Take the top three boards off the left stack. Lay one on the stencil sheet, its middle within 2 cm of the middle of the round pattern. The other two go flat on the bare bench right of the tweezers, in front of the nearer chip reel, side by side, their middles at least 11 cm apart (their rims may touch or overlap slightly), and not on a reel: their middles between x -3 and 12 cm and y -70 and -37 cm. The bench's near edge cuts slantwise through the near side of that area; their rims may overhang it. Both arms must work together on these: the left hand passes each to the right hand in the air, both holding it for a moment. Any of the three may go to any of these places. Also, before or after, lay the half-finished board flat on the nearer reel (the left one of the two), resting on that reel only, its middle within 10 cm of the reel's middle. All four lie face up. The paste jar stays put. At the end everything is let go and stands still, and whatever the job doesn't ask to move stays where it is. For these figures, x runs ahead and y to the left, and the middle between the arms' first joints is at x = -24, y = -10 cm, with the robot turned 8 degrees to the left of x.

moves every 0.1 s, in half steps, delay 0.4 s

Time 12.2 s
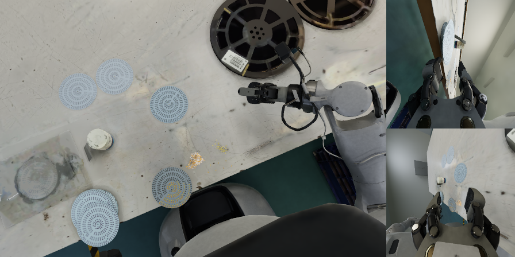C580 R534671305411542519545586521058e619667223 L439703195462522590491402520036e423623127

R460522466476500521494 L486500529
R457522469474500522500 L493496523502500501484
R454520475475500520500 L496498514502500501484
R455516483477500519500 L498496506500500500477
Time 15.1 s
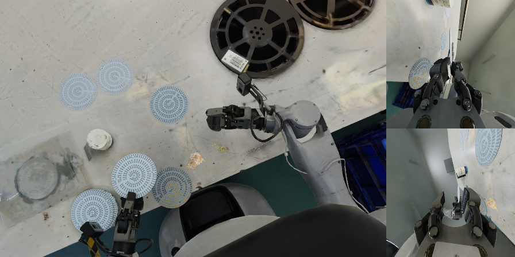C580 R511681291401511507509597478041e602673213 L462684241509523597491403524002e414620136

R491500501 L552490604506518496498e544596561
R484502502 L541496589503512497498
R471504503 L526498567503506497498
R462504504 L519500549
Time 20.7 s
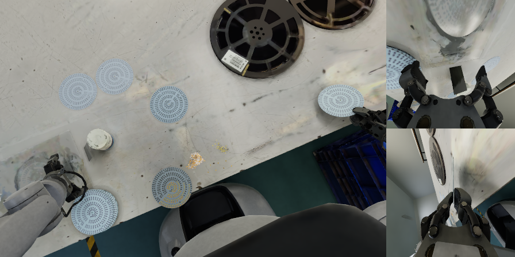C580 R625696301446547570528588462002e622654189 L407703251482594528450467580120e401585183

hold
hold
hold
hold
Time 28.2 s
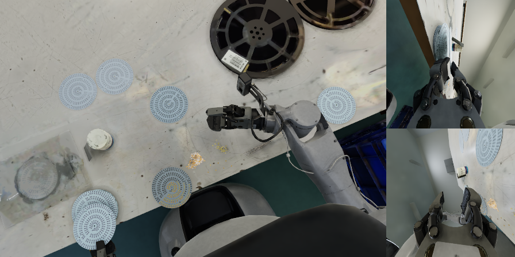C580 R511680291401511507509597478045e608672216 L435700202461521590491402519002e423620125

hold
L508484512500506500498
L516468524499514497498
L533454551500522494498
L546448571503528493498
L559448592503532493498
L566454601503532493498
L570458607506530492498
L570464609505530493498
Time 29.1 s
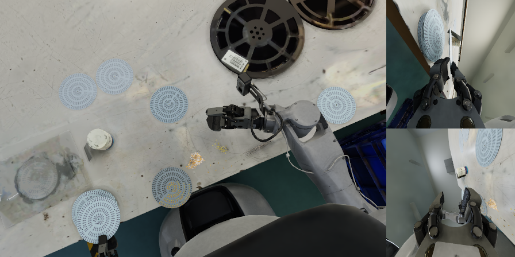C580 R511681291401511507509597478045e608672216 L440693210473523594491403521002e417616130

L568468613505530493498
L567470614506530492498
L566472618508528492498e534584501
L565474620508528492498e540600512
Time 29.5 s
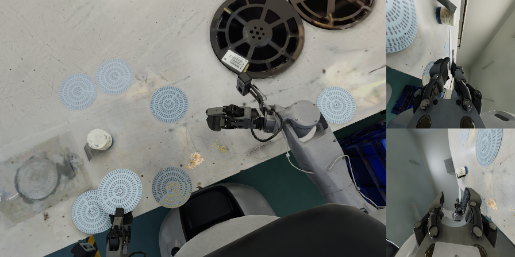C580 R511681291401511507509597478045e608672216 L454686230497523597491403523002e413616136

L559482620508524492499
L558484621507522494499
R492500499 L552490604504518495499
R485502500 L543492589504514495499
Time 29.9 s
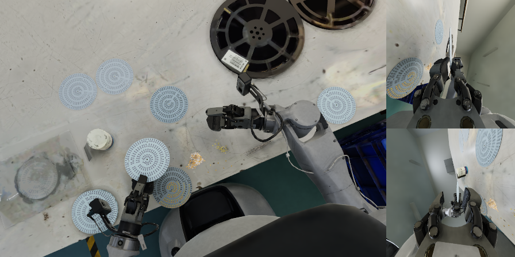C580 R511681291401511507509597478045e608672216 L470682252522522595491403524002e417629138

R471502503 L531500567503506497499
R464504504 L522500552
R462502504 L513502525
R466502503 L505500509
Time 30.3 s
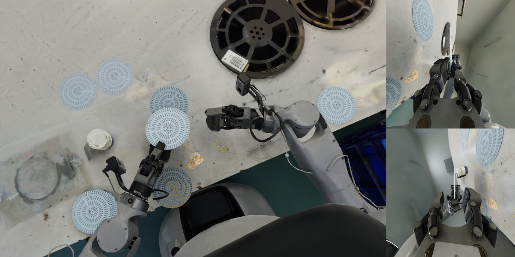C580 R510681291401511507509597478045e608672216 L482681274537519591491403524002e424647147

R477502503500500500478
R487502501500500500478
R495500502500500500464
R497500501500500500475
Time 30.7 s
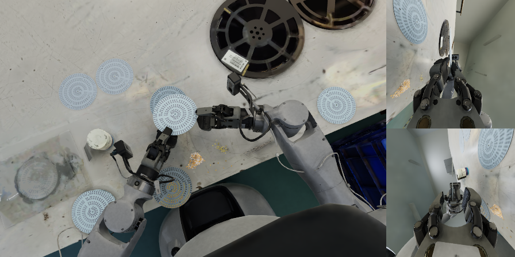C580 R503682292401511507509597478045e604673218 L485681282539517591490403523002e428654155

R499500502500500500489
hold
hold
hold
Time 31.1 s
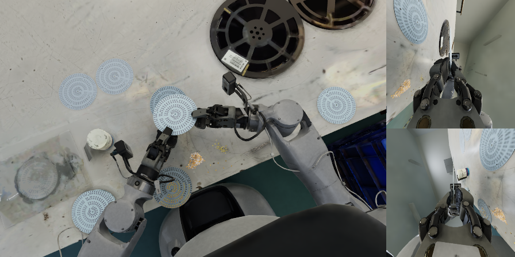C580 R501682292401511507509597478007e602674219 L485681282538517591490403523002e428654155

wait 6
L500500500500500500529
L500500500500500500529
L500500500500500500520
L499500502500500500505
hold
hold
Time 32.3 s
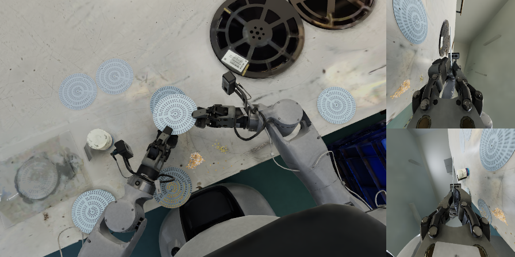C580 R501682292401510507509597478002e602674219 L486681282538517591491403523017e428655155

hold
L494496489500500500505
L489494478500500500505
R521500502499506497499 L481492457
R542500504499512493499 L475490444
R574502505500518489499 L477496445485494505518
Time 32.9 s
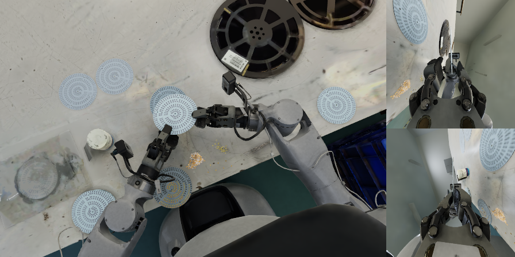C580 R501682292401510507509597478002e603674219 L486681282539518591491403523031e427654154

R596502503501524487499 L481498451472488510518
R615506500500526485499 L498508458465484511529
R625506496498524484499 L509528463460482514520
R630508493498526484499 L521540487458482513529
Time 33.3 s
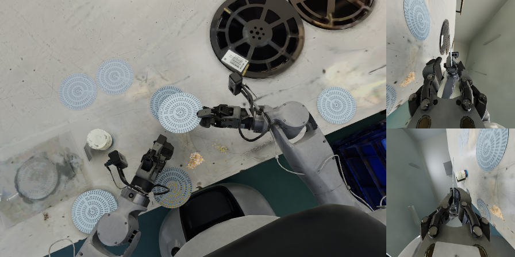C580 R506681293402514513510597477002e605672215 L482680274537520591491404525037e424648149

R629510491498526484499 L527546509459482511520
R629512486498526484499 L525540528463480511529e597600559
R630512484498526484499e499450419 L520542534462480513520e610594574
R629516482497526486499e488452424 L514538534463482511527
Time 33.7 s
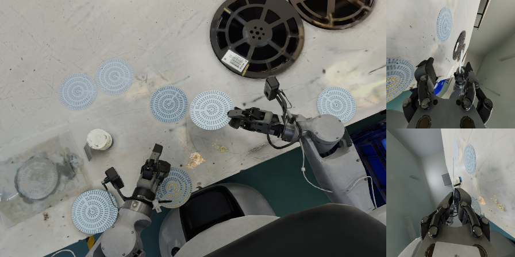C580 R529682293407523530516596475002e614665201 L480687266522549584497414551072e425646146

R628520484499528487499 L510534532468484510518
R622526483498528484499 L504528528475486507510e527522581
R616530481498526484499 L503524523482492506500e501508570
R600534483497526486499 L497516518492496503500
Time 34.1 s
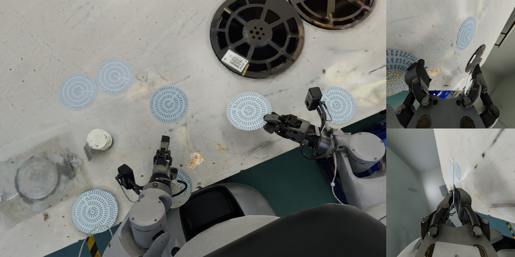C580 R555684291417533546521593471002e617655185 L483697269504575566497434575106e442663158

R589540485497528486499 L498512514
R564542487498524488499 L500508506e467490521
R548546489498522488499 Le459486522
R526538494498518490499 L496500500
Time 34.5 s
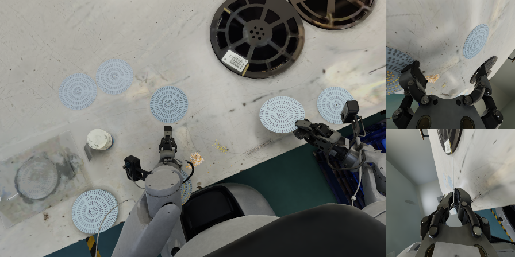C580 R579688288431540560525591467002e614647174 L484703273495585553493447585120e449669172

R510532496498514495499
R502516496498506499499 Le480492511
R501506498 Le480492511
Re491506501 L496500500
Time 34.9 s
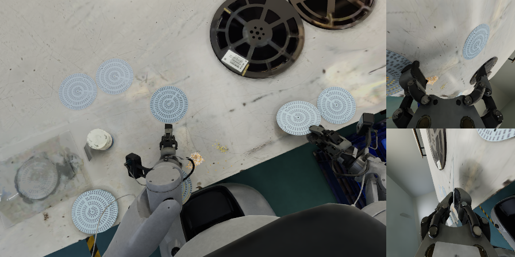C580 R591696287446547570528588463002e609645169 L484705275495585552492447585120e445668176

Re491504501
hold
hold
hold
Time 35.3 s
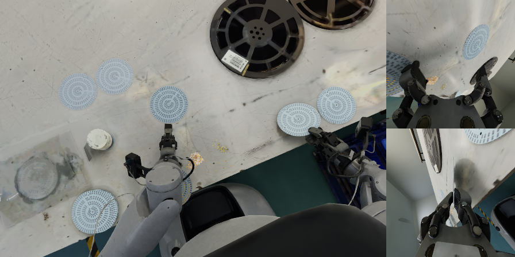C580 R591699286449548571528588461002e606645168 L484705275495585552493447585120e443667177

hold
hold
hold
hold
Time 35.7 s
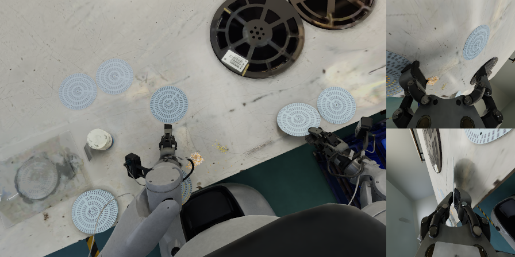C580 R591699286449548571527588461002e605645168 L484705275495585552493448585120e442667177

R502504496500500500517 L500506500
R502510494500500500517 L500514500
R504514491500500500531 L500512489e474488506
R505516489500500500521 L501506477e467484501
R507516488500500500523 L501500470
R509514484500500500514 L504500469
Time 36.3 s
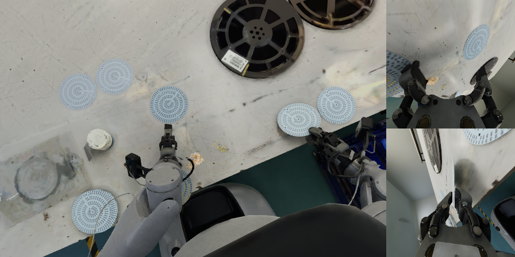C580 R592700286449548572527588461010e605645168 L484705275495585552492447585120e441666177

R513510479500500500508 L505490478
R517504475 L503478488e486492507
R523496466 L502484496e481490514
R524490462 L499492502
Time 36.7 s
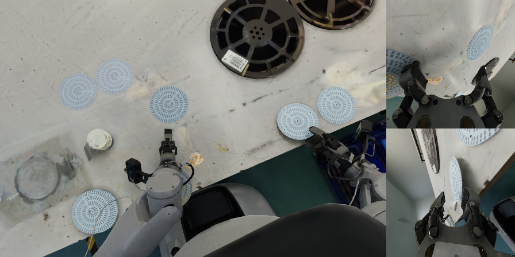C580 R593702284450547572527588461043e605645168 L484706271495585552492447585120e437664177

R518492473
R512488481
R509482484 Le486492514
R510484487 Le483490515
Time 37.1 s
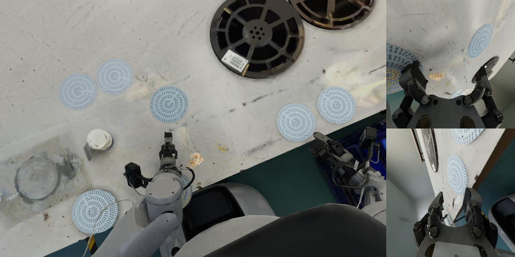C580 R597702279449547572527588462048e604642165 L484704268495585552492448585120e435663176

R507486488
R504488491
R504490491
R503490493
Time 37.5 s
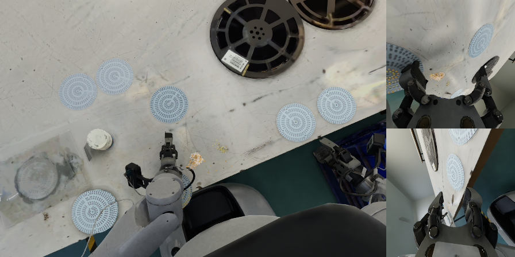C580 R600700275450548572527588461048e603638163 L484704268495585552492448585120e434662177

R503490493 Le488492512
R503490493 Le486490514
R502494494
R501496498
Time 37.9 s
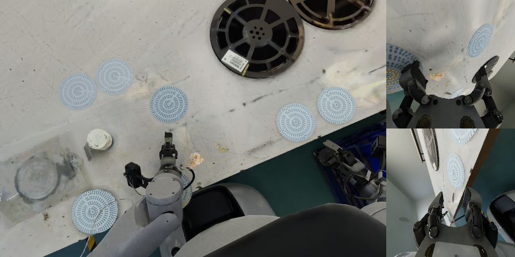C580 R601698273450548572527588461048e603636162 L484704268495585552493448585120e433661178

hold
hold
hold
hold
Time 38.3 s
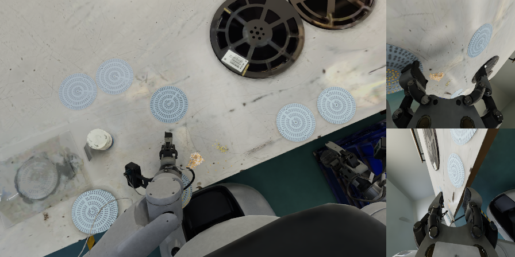C580 R602697272450548572527588461048e603635161 L484704268495585552493447585120e431660179

hold
hold
R494490500499496502500 L502496484509502499481
R487480499498492504500 L506494466517504501481
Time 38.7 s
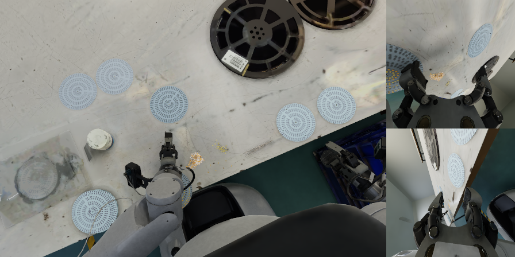C580 R602696272450548572527588461048e603635161 L484704268495585552493448585120e431660179

R473470502500488506500 L508496443526510500469
R462466504501484507500 L511496437536514497478
R449466509501482507500 L507504425537514500468
R443468513501484509500 L507510421534514501478e469448418
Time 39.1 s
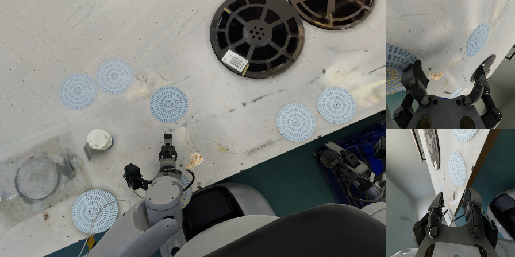C580 R601695272448547571527588461048e603635161 L484702267495582557493443582109e429658176

R435472516501482509500 L508516417535514499468
R432478517501482509500 L505524415535512499478
R430480518502482510500 L504528413532514502480
R431482519501482509500 L504524417532512502489
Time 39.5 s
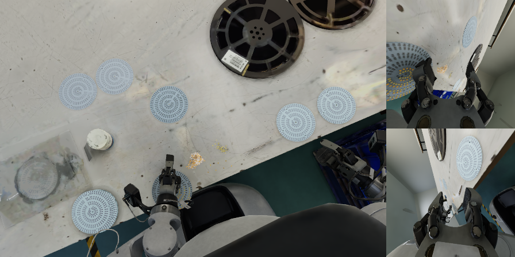C580 R594689272439545566526589463048e606634162 L485700258500565576497424565075e421651163

R431484519501482509500 L505520420523510501494
R429486520502482510500 L505518420514508502500
R429488520502482510495 L505514426506504500500
R431488521502482510495 L505516431e509488467
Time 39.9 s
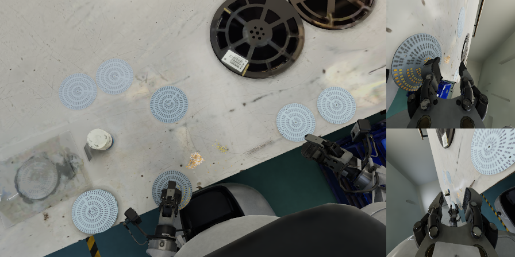C580 R579684276428540557524591467048e611637166 L487701241509536593501407536039e418642151

R431490521501482509500 L504512448e510490472
R431494521501484509500 L499510461
R431494521502484510500e503548551 L498522469506502502500
R433496522501482509500e499550556 L498538469513504501500
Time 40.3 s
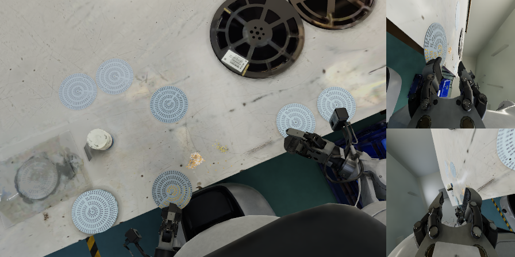C580 R567682279420535549522593469047e615643171 L487702228513526596502403526035e418641147

R432496524501482509500 L501544483508502501500
R430496523502484510500 L503542499
R430498518502484510500 L502524520
R431498519501484509500 L499514534
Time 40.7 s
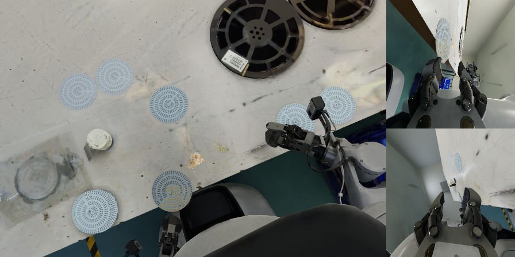C580 R551680283412529537519594472044e617652182 L487706219514523596502403523035e421640143

R431500519501482509500 L497504540
R431500519501482509500 L497502538
R430502518501484509500 L499500528500500500485
R430502517501484509500 L502498516500500500485
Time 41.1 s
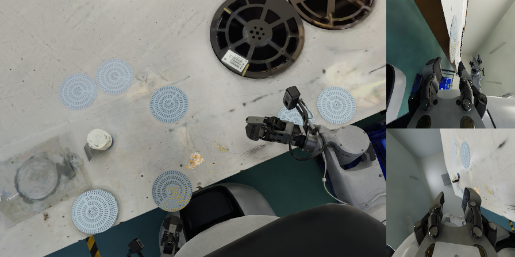C580 R537680287406522526515595475044e616661194 L488712219515521597503402521035e424645144

R436502513501484509500 L501496507500500500477
R441502512501486507500 L500492504502500501484
R455504509502490505500 L498484504502500501486
R465502505500492504500 L497478501499500502495
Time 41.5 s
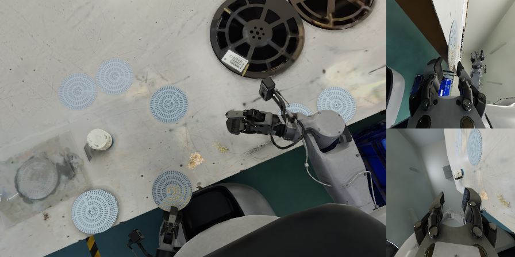C580 R525680290403517516512596476044e613667205 L487713225514522597503402521030e424646146

R481504503 L497466501
R493502501 L500454500
L501470498e495482485
L501490498e503494488
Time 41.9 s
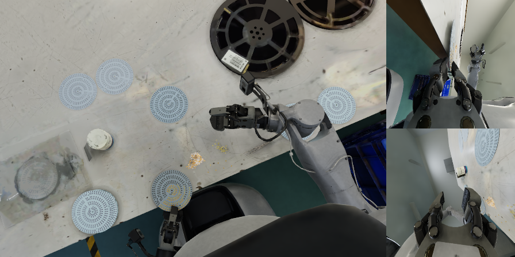C580 R513680291401511506509597478044e608672216 L488710226515521597503402521004e423645146

hold
hold
hold
L504484510501504498498
